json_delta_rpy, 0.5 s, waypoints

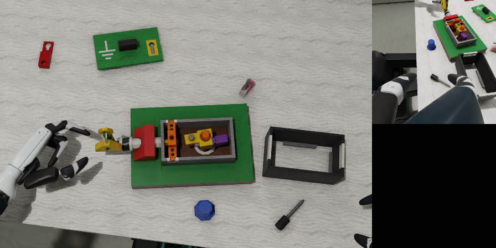R 352 -258 225, 8 79 -61, 99 -11 -1, 47, tips -6 59 202, 1 119 199, -12 80 139, -35 88 135, -57 99 133. L 439 222 110, 15 -99 -6, 98 15 -10, 44, tips -16 74 181, -7 170 173, 5 111 123, 28 117 119, 51 127 115. Camera 196 -3 1006, 33 5 -94, 14 -99 0

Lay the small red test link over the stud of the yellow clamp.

{"right": {"rotation": {"roll": -0.1, "pitch": 0.1, "yaw": 0.0}, "grip": 0.53, "thumb": {"thumb_x": 0.0, "thumb_y": 0.2, "thumb_z": 0.0}, "index": {"index_x": -0.1, "index_y": -0.9, "index_z": -0.2}}, "left": {"position": {"x": 32.8, "y": 35.3, "z": 20.7}, "rotation": {"roll": 28.3, "pitch": -15.6, "yaw": -1.2}, "grip": 0.53, "thumb": {"thumb_x": 0.0, "thumb_y": 0.2, "thumb_z": 0.1}, "index": {"index_x": 0.0, "index_y": -0.2, "index_z": 0.0}}}
